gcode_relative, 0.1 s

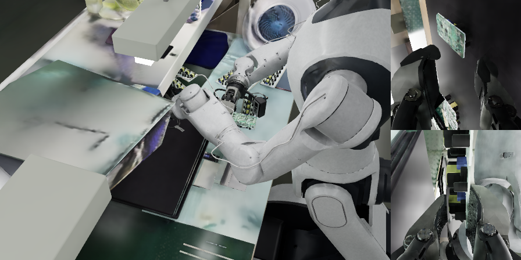R 304 -25 162, 0 100 0, 1 0 100, 17. L 587 20 95, 82 -1 -57, -57 1 -82, 30. Camera 90 878 1044, 23 -66 -72, -94 -33 0

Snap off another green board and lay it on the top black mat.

T1 G91 G1 X0.0 Y0.0 Z0.0 A0.0 B0.0 C0.0 S0.0
T2 G91 G1 X-6.1 Y12.3 Z6.5 A-1.0 B-1.3 C-3.6 S30.1
